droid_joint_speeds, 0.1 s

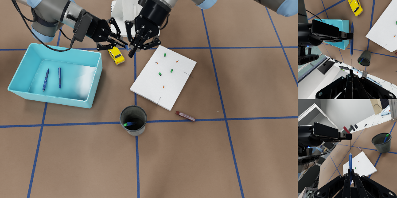R joints 25 -72 103 -16 101 61, 361 -45 227, 21 85 -49, 55 -52 -66, 9. L joints -26 -126 -111 -119 -82 106, 462 -18 300, 55 -52 -65, 21 84 -49, 0. Camera 847 -9 802, -41 7 -91, 6 100 5

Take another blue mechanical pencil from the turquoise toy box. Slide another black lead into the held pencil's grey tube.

[0.00, 0.00, 0.00, -0.01, 0.00, 0.00, 1.00, 0.04, 0.02, 0.00, -0.01, 0.03, -0.01, 1.00]
